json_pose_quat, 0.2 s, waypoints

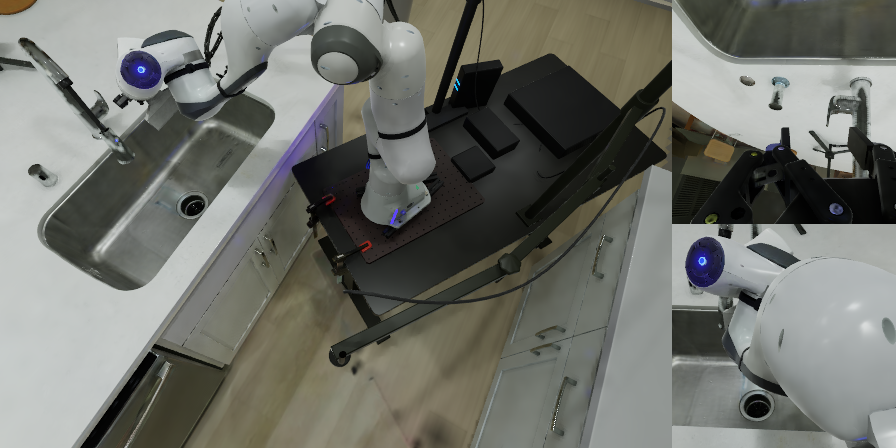R 509 -482 458, 15 -71 -69, 91 37 -19, 57. Camera 414 448 1230, -21 -38 -90, -88 48 0
{"arm": {"position": [0.509, -0.482, 0.458], "rotation": [0.270, 0.481, 0.783, -0.288], "gripper": 0.057}}

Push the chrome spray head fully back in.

{"arm": {"position": [0.533, -0.394, 0.412], "rotation": [0.331, 0.488, 0.755, -0.287], "gripper": 0.071}}
